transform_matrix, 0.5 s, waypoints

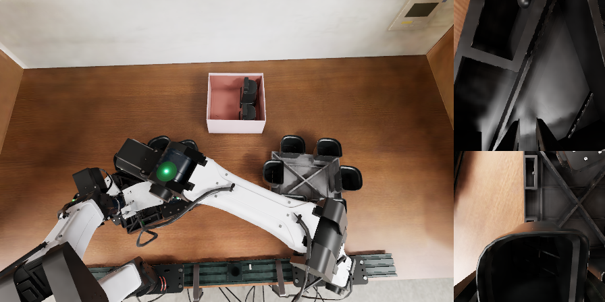R 186 160 197, -3 22 -97, 93 36 5, 62. L 217 302 19, 26 -16 -95, 66 -69 29, 12. Camera 66 22 794, 37 -1 -93, -4 -100 -1
right matrix: -0.358 0.933 -0.031 0.186 0.907 0.355 0.224 0.160 0.221 0.052 -0.974 0.197; gripper: 0.062
left matrix: 0.706 0.661 0.256 0.217 0.705 -0.692 -0.156 0.302 0.074 0.290 -0.954 0.019; gripper: 0.012

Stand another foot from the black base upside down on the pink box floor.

right matrix: -0.206 0.978 0.041 0.215 0.763 0.134 0.632 0.135 0.613 0.161 -0.774 0.208; gripper: 0.055
left matrix: 0.675 0.667 0.316 0.259 0.738 -0.612 -0.285 0.284 0.003 0.425 -0.905 0.095; gripper: 0.013
